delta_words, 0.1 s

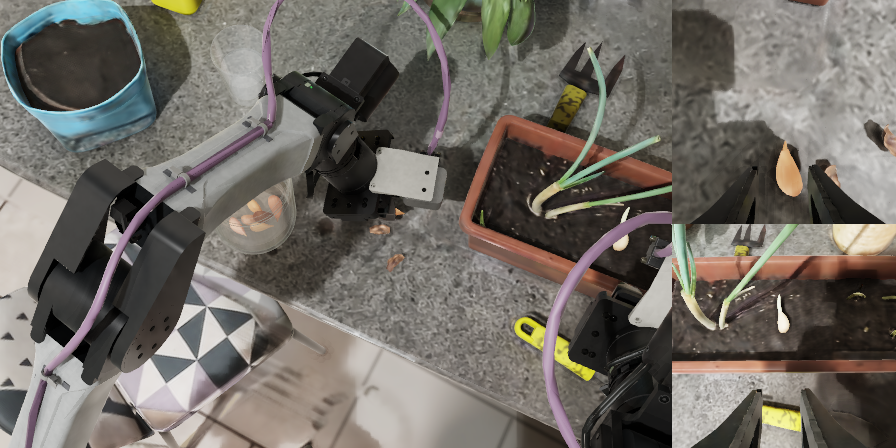R 269 646 149, 28 69 66, 92 0 -40, 20. L 63 827 310, 46 88 -9, -20 0 -98, 25. Camera 854, 0 95 32, 100 0 0

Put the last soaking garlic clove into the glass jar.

R right 0 tipaway 0 open 1 L left 1 down 10 near 1 ccw 1 close 1
